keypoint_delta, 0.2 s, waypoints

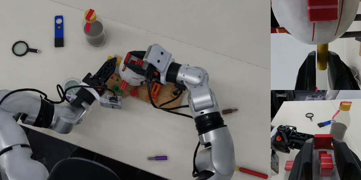R -12 783 286, -89 26 38, 40 0 92, 23. L -58 847 300, 60 6 80, -7 100 -3, 14. Camera 941, 0 97 26, 100 0 0

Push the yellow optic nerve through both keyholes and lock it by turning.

R500500500495500489504500510 L500500499499512500500487501
